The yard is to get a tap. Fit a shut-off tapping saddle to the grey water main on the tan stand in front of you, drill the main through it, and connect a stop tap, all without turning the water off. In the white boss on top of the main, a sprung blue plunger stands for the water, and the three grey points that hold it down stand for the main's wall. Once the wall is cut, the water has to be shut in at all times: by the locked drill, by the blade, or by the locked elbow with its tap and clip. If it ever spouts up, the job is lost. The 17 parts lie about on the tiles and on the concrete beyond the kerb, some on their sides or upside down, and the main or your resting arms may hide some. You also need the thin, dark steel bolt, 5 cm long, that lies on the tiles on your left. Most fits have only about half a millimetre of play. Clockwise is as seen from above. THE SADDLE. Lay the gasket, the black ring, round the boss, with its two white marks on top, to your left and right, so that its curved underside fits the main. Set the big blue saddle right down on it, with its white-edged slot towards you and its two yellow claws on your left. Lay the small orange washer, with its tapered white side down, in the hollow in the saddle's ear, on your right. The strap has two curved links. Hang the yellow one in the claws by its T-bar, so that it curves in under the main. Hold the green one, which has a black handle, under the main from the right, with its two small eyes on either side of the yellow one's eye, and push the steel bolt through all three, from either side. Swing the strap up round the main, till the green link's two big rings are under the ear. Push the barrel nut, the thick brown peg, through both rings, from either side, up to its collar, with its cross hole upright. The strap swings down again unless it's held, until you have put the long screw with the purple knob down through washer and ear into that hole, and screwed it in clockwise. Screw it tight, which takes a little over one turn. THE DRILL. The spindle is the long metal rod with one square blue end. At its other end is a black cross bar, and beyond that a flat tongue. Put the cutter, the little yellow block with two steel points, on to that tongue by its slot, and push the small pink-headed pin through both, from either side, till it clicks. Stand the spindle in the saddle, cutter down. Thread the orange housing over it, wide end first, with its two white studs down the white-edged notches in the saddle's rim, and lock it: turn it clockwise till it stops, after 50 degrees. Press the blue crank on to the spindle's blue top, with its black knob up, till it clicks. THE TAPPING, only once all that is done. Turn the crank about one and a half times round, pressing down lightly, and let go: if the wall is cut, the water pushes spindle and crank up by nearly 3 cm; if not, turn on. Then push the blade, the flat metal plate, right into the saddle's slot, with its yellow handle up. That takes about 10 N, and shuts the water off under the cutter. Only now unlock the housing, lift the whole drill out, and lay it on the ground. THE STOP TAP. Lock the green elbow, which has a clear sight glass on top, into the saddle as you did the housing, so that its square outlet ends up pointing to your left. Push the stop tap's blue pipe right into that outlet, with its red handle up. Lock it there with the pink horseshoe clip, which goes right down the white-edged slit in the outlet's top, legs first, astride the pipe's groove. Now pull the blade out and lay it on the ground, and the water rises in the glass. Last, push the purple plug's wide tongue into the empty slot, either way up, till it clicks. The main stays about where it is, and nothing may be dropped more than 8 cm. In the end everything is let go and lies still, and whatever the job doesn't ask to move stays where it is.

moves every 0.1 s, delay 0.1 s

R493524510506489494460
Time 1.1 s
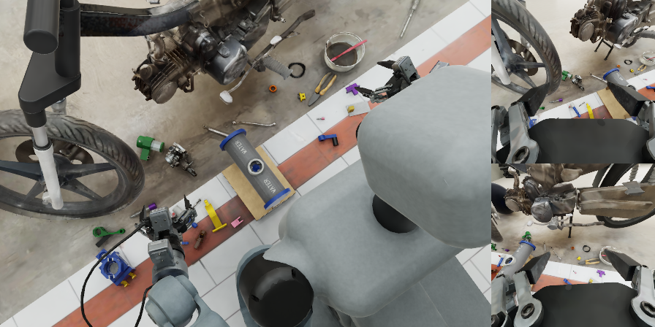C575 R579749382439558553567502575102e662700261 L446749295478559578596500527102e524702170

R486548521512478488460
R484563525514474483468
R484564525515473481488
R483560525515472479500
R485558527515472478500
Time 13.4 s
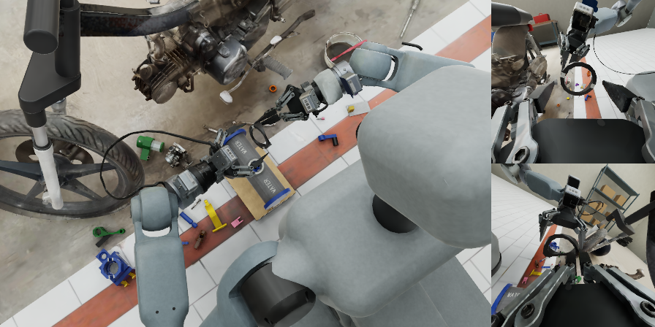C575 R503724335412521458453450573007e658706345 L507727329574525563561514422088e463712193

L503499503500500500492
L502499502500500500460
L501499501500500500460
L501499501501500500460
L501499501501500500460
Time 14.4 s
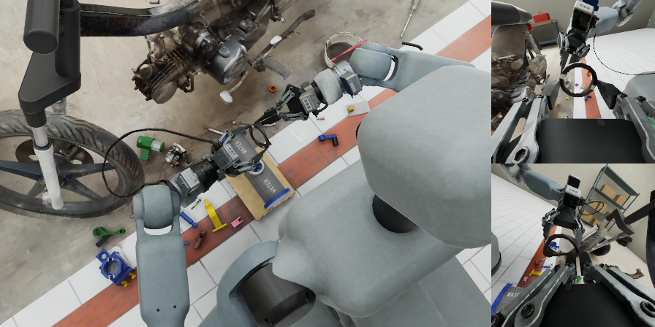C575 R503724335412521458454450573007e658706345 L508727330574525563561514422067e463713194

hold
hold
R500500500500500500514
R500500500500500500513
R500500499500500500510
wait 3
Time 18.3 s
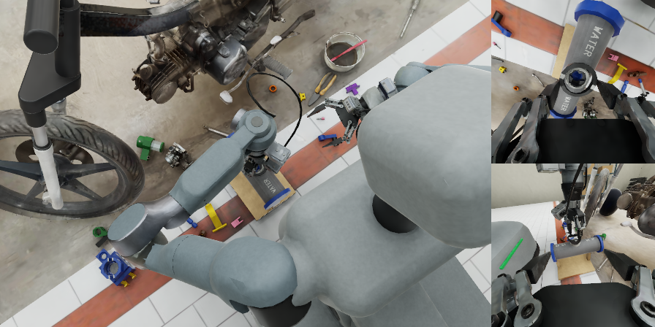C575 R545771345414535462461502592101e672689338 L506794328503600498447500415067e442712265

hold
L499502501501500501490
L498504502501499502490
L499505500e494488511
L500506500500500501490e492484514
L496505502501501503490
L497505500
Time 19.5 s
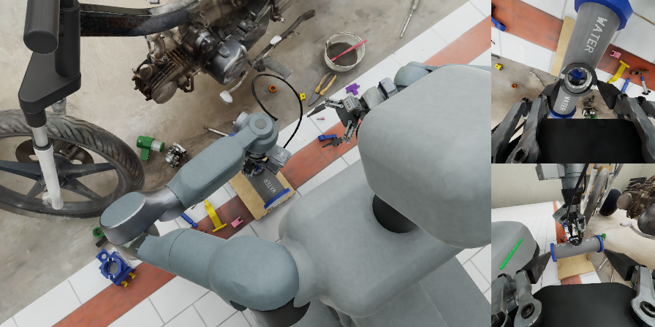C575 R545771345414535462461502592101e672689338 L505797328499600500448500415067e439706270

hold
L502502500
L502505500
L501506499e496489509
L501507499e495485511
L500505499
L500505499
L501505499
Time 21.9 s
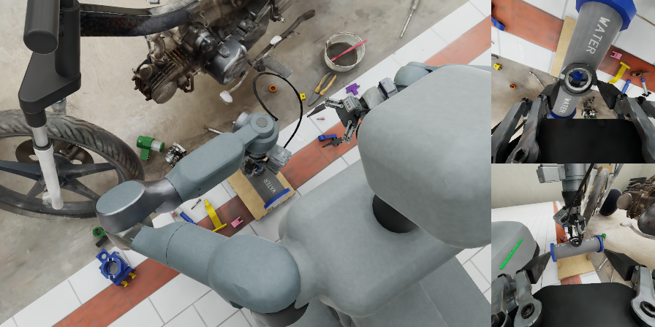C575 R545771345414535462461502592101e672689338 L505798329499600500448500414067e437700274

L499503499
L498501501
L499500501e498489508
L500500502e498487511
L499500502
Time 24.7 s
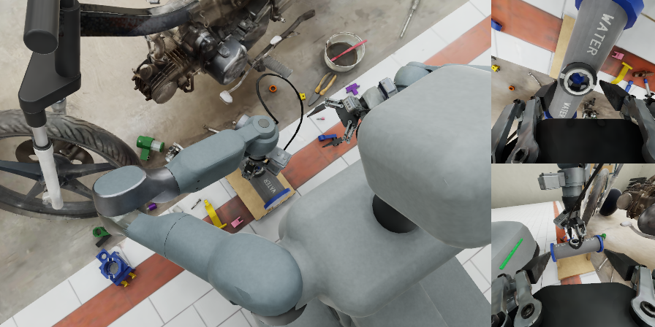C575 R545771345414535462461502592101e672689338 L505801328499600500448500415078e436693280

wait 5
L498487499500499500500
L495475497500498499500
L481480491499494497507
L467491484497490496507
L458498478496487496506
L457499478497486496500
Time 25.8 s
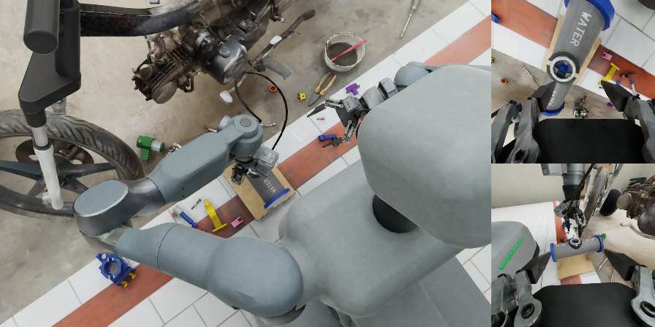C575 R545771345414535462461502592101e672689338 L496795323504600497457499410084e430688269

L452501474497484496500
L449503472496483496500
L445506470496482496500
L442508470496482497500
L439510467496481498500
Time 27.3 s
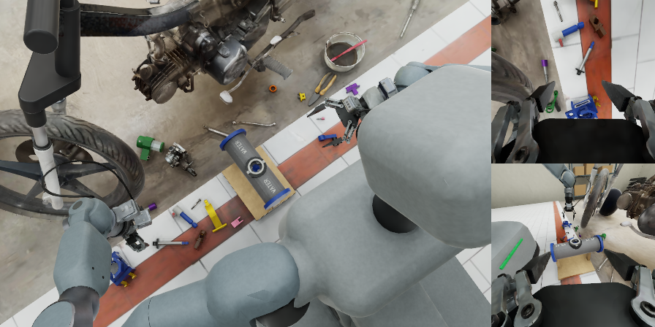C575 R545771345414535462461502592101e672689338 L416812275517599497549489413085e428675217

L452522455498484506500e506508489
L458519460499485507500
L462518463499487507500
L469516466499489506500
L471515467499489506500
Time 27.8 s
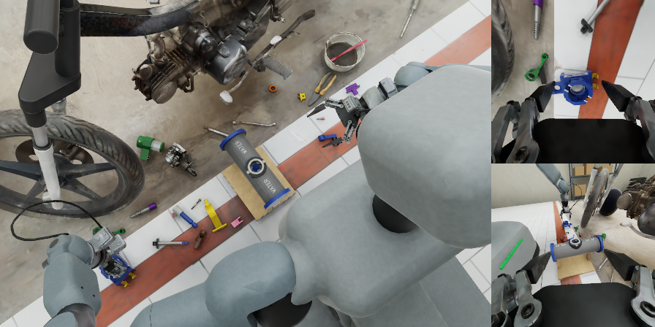C575 R545771345414535462461502592101e672689338 L395822256506600499570495429085e430677213

L485510479499494504500
L495504490
hold
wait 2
L502507501
L503513502500499500500
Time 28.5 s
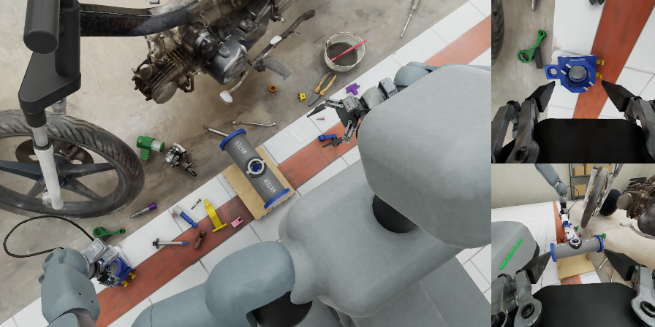C575 R545771345414535462461502592101e672689338 L389825249501600498575498434085e430678213

L504515501
L502512499
L500508498
L500506499
L500506498
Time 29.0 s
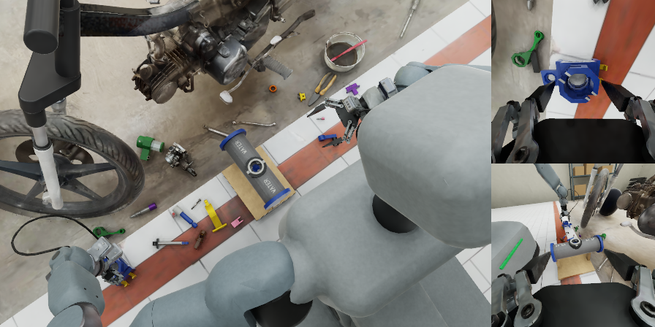C575 R545771345414535462461502592101e672689338 L391831250501600498576498435085e430682216

L501507499
L501507498
L500505498
L500504498500499499492
L500503499500499500492
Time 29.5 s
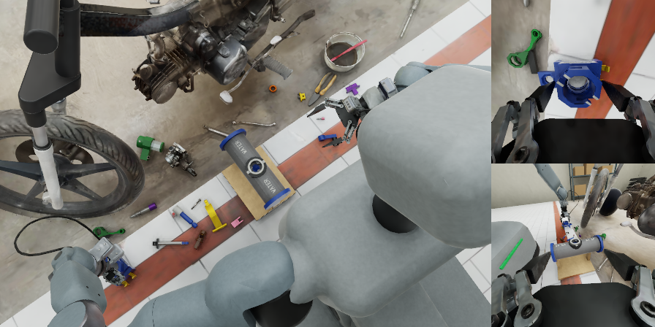C575 R545771345414535462461502592101e672689338 L391833250502600499576498435085e430684217

L500502499500500500460
L500501499500500500460
L500501499500500500460
L500501499499500500460
L500500499499500500460
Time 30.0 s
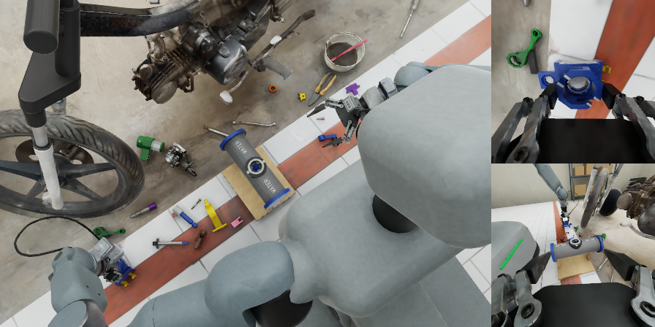C575 R545771345414535462461502592101e672689338 L391834250502600499576498435064e430685217

L500500499500500500460
hold
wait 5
L500489499
L500477499
L501466504500501500490
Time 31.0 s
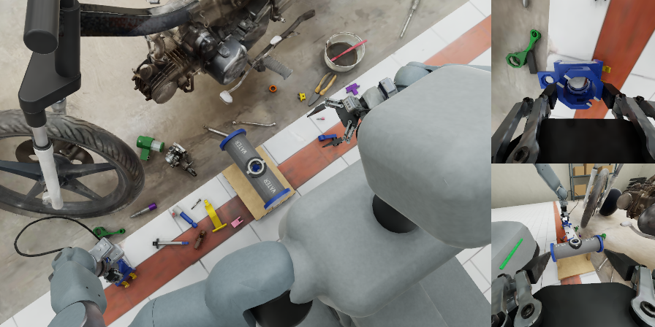C575 R545771345414535462461502592101e672689338 L391832249502600498576497435064e430683216

L505461510501502499490
L524464527504507496490
L538468537505512494490
L548471544505515493490
L547471544505515493490
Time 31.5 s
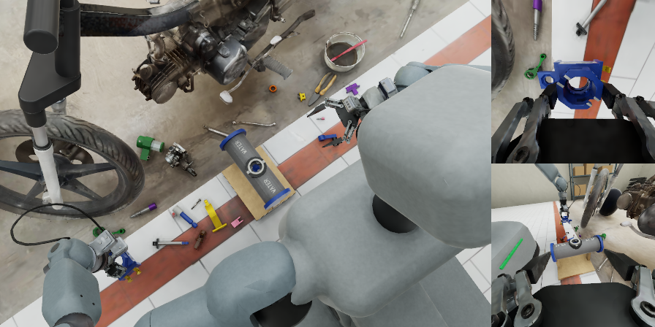C575 R545771345414535462461502592101e672689338 L402816257508600500568495427064e430672209

L546470542505515494490
L545470542505515495490
L546470542505516495490
L546471542505516496490e501505500
L546472542505517496490e500509502
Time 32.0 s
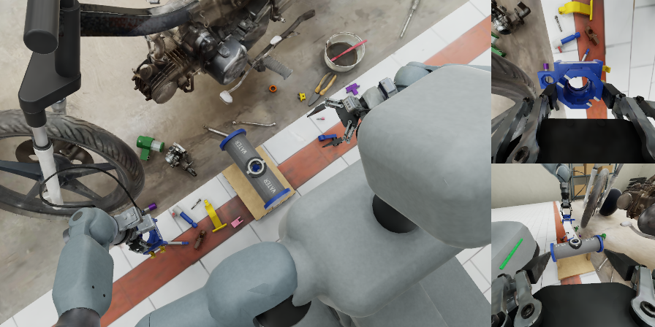C575 R545771345414535462461502592101e672689338 L425802276518598503545494411064e430670208

L549473542505518496490
L549474541505519497490
L549473542505519498490
L549474543505520498490
L549475542505521499490
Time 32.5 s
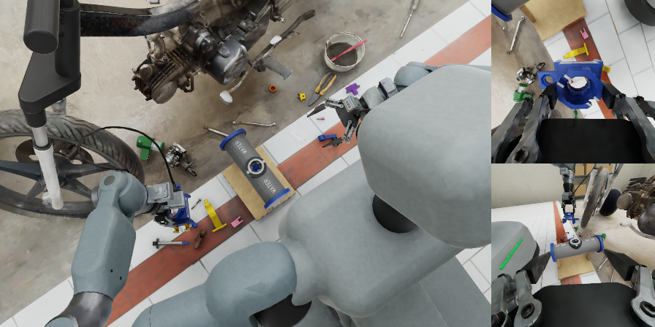C575 R545771345414535462461502592101e672689338 L449790295524597502514499401064e429676214

L550477541505522500490
L551478540506523501490e498528534
L552482538506525502490e500530541
L555484537505526503490
L556490534505528505490
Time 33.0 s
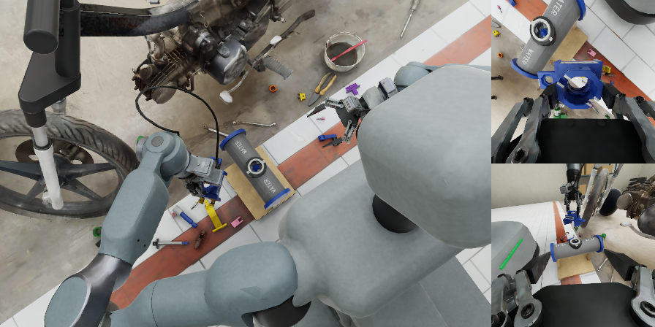C575 R545771345414535462461502592101e672689338 L474781314522598500473506404064e428688232

L556494533505530506490
L553503524504530507490
L549509520504529508490e512507565
L539515509503525509490e511499557
L529517506503522509490
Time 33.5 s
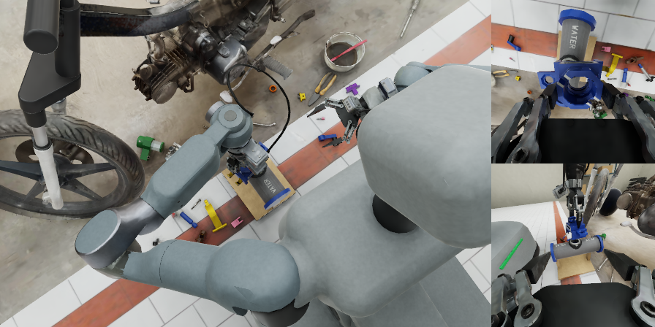C575 R545771345414535462461502592101e672689338 L500783327509600499429506430064e432698261

L514511501501512505490
L504503500500503501490e502497511
L497499502e499494504
L497499502
L497499502
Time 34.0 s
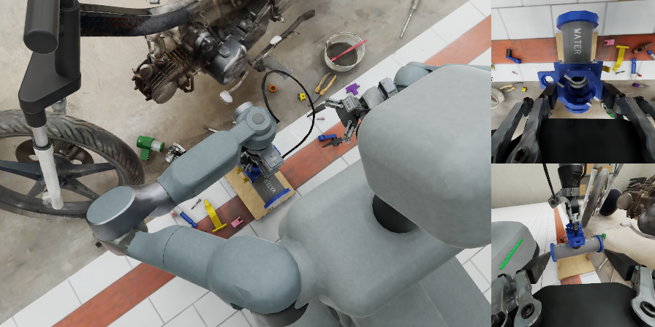C575 R545771345414535462461502592101e672689338 L506786327504600500419503441064e435698271

L498499502
L498499502
L498499502
L498499502
L498499502
L499499501
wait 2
L499504501499500501490
L499508501
L500507501e498487512
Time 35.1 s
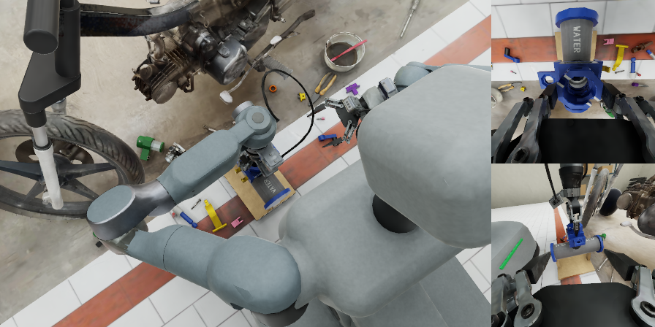C575 R545771345414535462461502592101e672689338 L506787328503600499419502441064e435697272

L501507500e496482513
L498506501
L499507500
L501506500e499489509
L501506500e499486511
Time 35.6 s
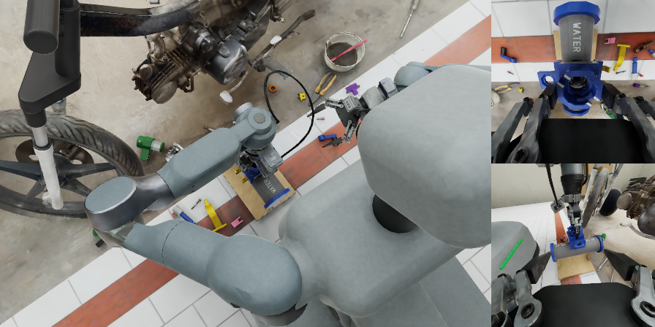C575 R545771345414535462461502592101e672689338 L506791328503600499419502441064e435694275

L498506500
L499504500
L501502500
Le500494505
Le500493505
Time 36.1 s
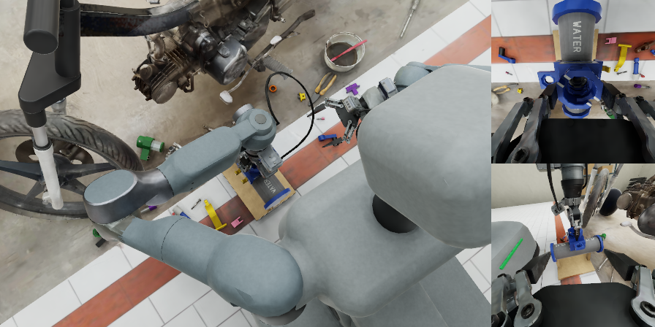C575 R545771345414535462461502592101e672689338 L506792328503600499419502441064e434691278

hold
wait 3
L501501500
L501503500499500499490
L501504500
L500504500e500492507
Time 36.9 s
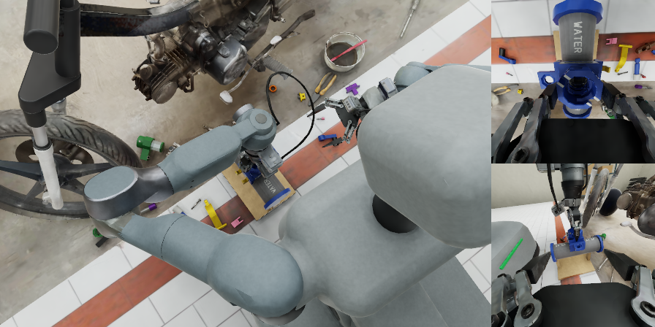C575 R545771345414535462461502592101e672689338 L506793328503600498419502441064e434689280

L501504499e500490509
L498503500
L499503500
L500503500
L500502500
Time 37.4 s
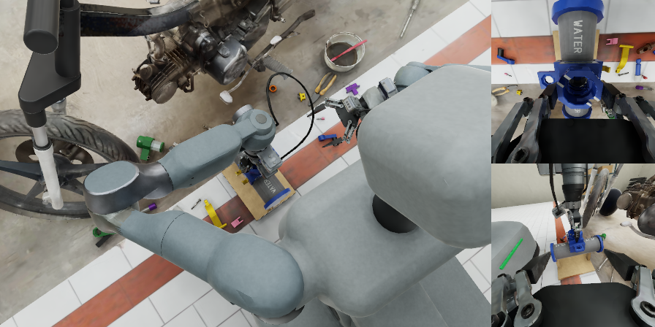C575 R545771345414535462461502592101e672689338 L506795328503600498419502441064e434687282

Le500496504
Le500496504
hold
hold
hold
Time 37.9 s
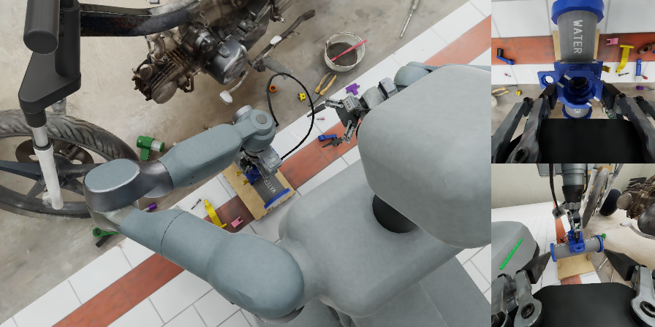C575 R545771345414535462461502592101e672689338 L506795328504600498419502441064e434686282

L500500500500500500514
L500500500500500500513
L500500500500500500511
hold
hold
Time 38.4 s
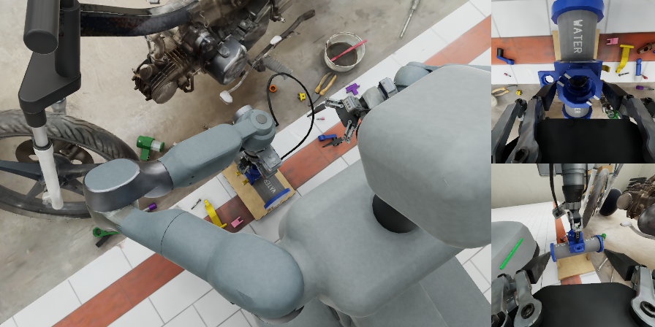C575 R545771345414535462461502592101e672689338 L506795328503600498419502441076e434686282

hold
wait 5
R496518518499505494460 L500488500
R493536536497510487460 L500476501
R491543545497513485469 L498468503
R491543547499514486488 L497468503501499499500
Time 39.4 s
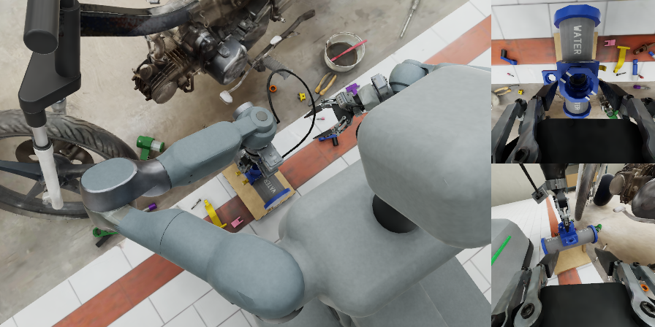C575 R544781354416545469470509595067e669695337 L506789328504600497419501441076e433683281

R492544545499515486500 L495478506500491492525
R492545544499516485500 L492487508499483486525e484489467
R493544544499516486500e478533497 L485494508499479485518e483494459
R493544544499516486500e474535497 L484495506499480484505
R494544545499517486500 L485496501499480483500
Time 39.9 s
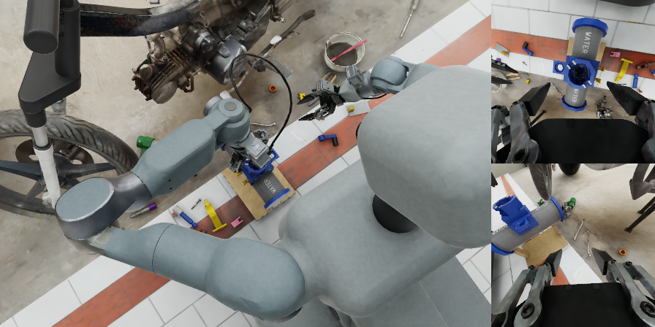C575 R540804376426566490501516599060e660710337 L504781330524597499436515425101e427679268

R494544545499518485500 L484496498498479484500
R494545542498518485500 L484495494498478483500
R494543540498517486500 L483495492498477481500
R496539538498515487500 L479496485498475479500
R497535534498513487500 L477496481498473478500e504497436
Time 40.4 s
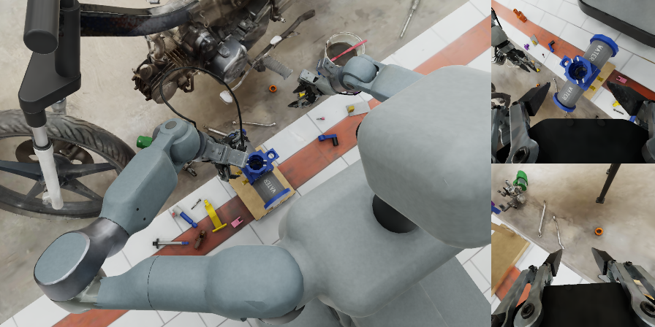C575 R538827398446583508536514592060e642725338 L498777328554583512478528407101e424678243

R495531531500511489500 L475496473497472477500e509493435
R492527528501510492500 L475495470497472477500
R490521524503507496500 L473496465496471477500
R487515522506503499500e478503509 L473496461496471476500
R485514520507502500500e480502509 L475499457496473478500
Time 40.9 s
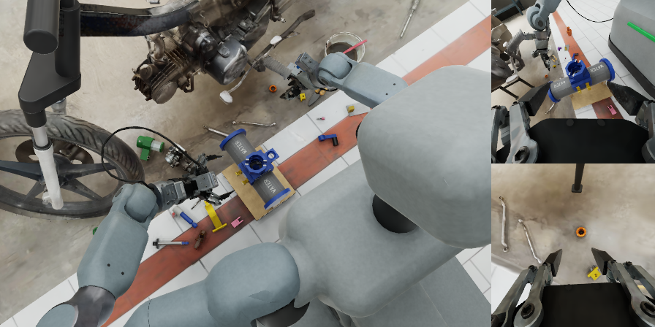C575 R533840412459589519552506585060e624733342 L487772316571555544538522410101e428672215

R484514519507502500500 L477500457496476480500
R490508510503501500500 L479499459496478481500
R499503503 L479499461496479482500
R503501502 L488502474497488490500
R502501501 L497504488499497498500
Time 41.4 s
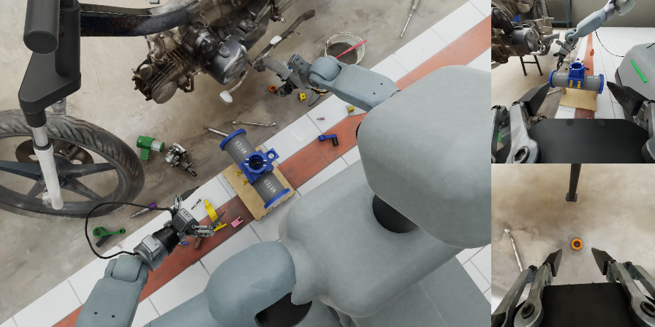C575 R528844417459588525554500584060e617734344 L476770298564534569574498433101e433665203

R502500501
hold
hold
hold
hold
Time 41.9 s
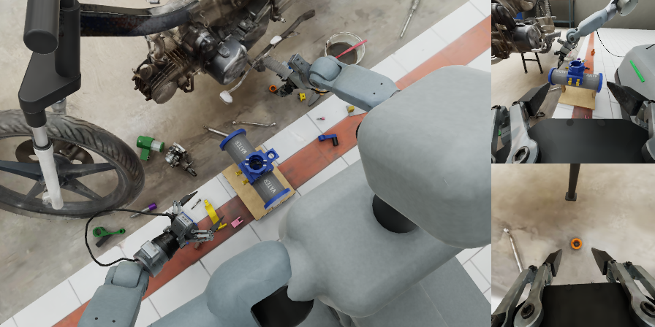C575 R528844417460588525554500584060e617734344 L476770297563534570575497434101e434665201

hold
hold
hold
hold
hold
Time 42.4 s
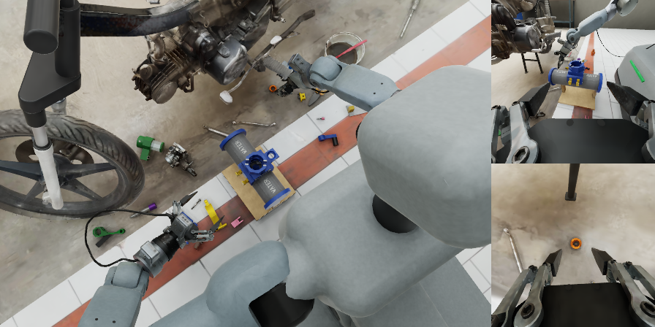C575 R528844418460588525554500584060e617734344 L476770296563533570575497434101e434665201

hold
Le498497504
Le498497504
R497508502501500500490
R494514504501500500490
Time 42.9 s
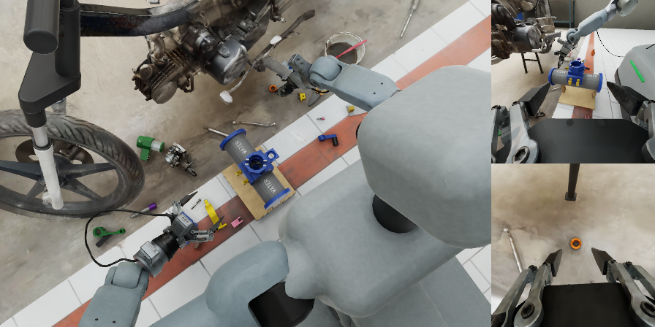C575 R528845418460588526554500584059e616734344 L476770296563533570575497434101e434665201

R493516502500500499493
R496513503
R497509503
R498508502
R497507501
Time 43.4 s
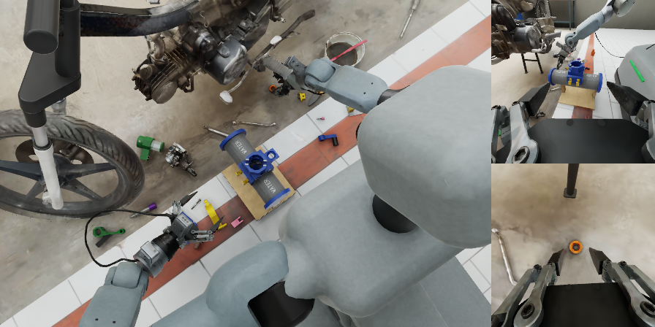C575 R526850419460588526553499585051e610734345 L476770296563533570575497434101e434665201

R497506501
R497506501
R497506501
R498506500500500500491
R498504501500500500491
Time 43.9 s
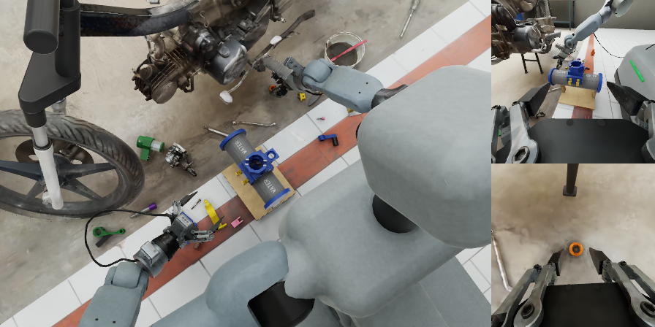C575 R525853420460588526553499585049e606734346 L476770296563533570575497434101e434665201

R499503500500500500460
R499501500500500500460
R499501499500500500468
R499501499500500500473
R499501499500500500473
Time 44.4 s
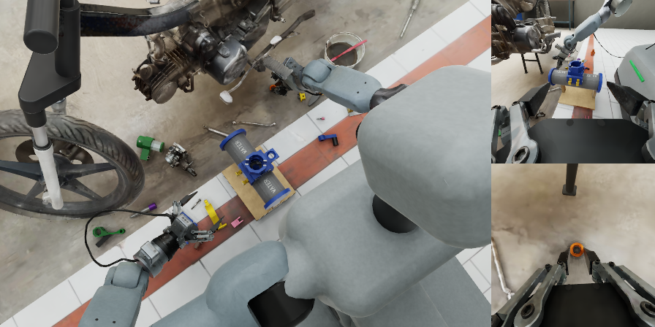C575 R524854420461588526553499585028e606734346 L476770296563533570575497434101e434665201

R499501499500500500473
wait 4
R505491498
R509481496
R517477490498500501490
R520478483496499501490
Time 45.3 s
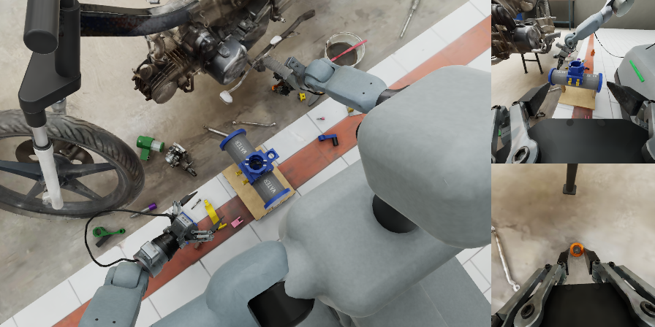C575 R528850419461589526553499585028e611734345 L476770296563533570575497434101e434665201

R522479475493498500490
R519478472491497501490
R509462473498488510490
R502448474505480518490
R501444471509477519490e557467498
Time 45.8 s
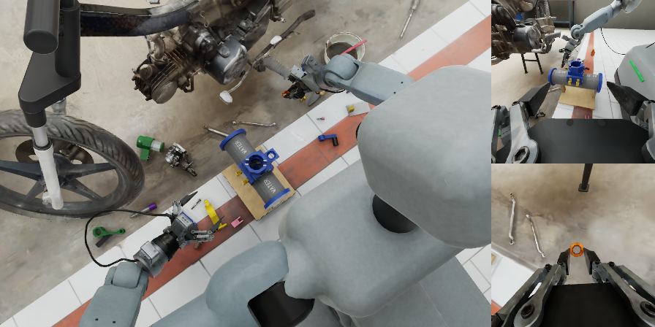C575 R536836406451586514542509590028e632728343 L476770296563533570575497434101e434665201

R497444467510476519490e547469498
R495448462511476516490
R496452462512477513490
R492455458513478510490
R491459456514479506490
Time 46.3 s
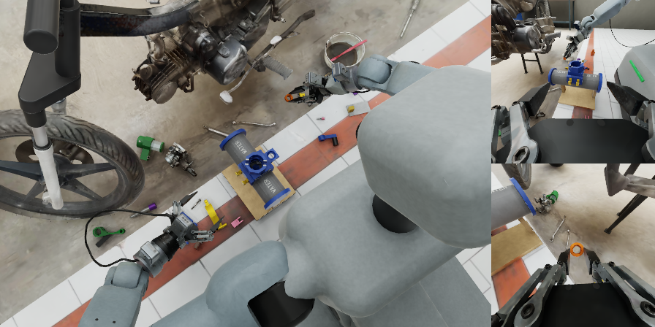C575 R534810390425567502500496600028e653714342 L476770296563533570575497434101e434665201

R488462449515478502490
R486464447515478500490
R483467442513478496490e508488502
R482472440512478491490e500496504
R478476441507479488490
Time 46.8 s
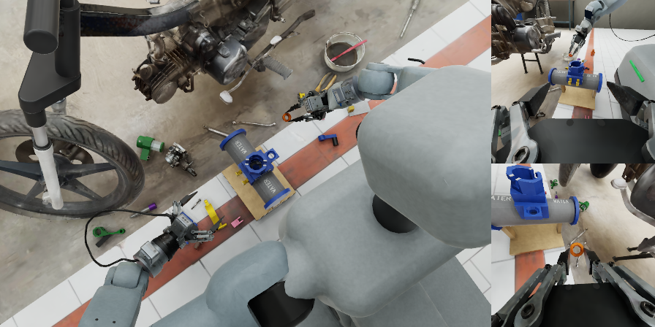C575 R530795365430570491461473588028e659705344 L476770296563533570575497434101e434665201

R476480444503479485490
R475486453498480484490
R476491462494483484490
R479498475492486485490
R482502481490488486490
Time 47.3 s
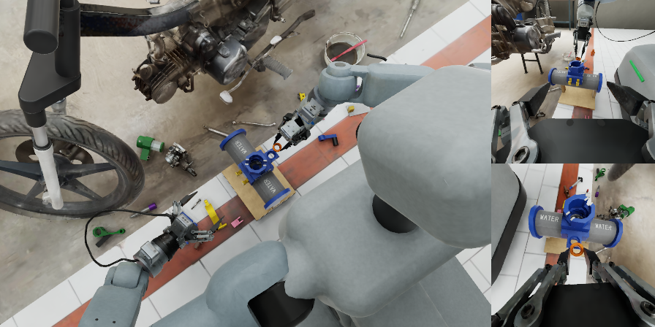C575 R521790339460586468428492569028e643714353 L476770296563533570575497434101e434665201

R490503495495494492490
R495501503
R502501503
hold
hold
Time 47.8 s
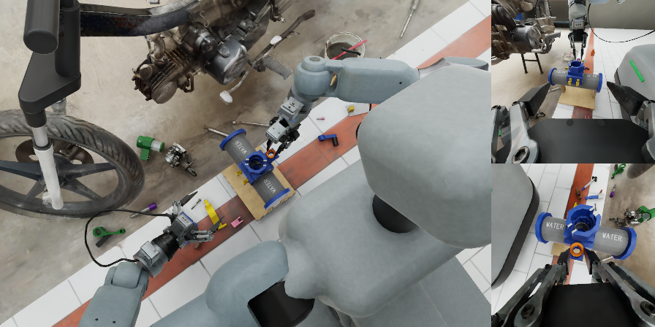C575 R518791336471587460422503563028e629718359 L476770296563533570575497434101e434665201

hold
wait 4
R500503500503500498490
R501506500505500497490
R499506497504499497490
R499506498502499498490
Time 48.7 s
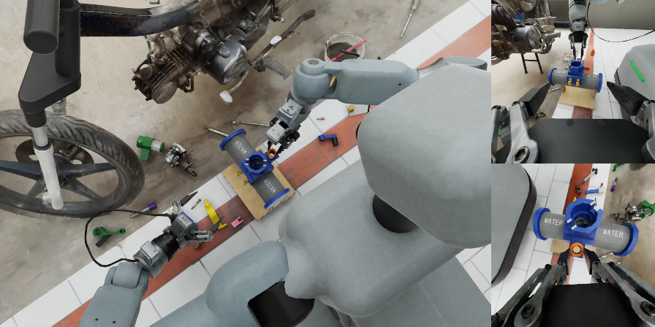C575 R519793337474590464423503563028e629718359 L476770296563533570575497434101e434665201

R499505499502500499490
R501505500
R500505499
R499506499e498498503
R499504499e498497504
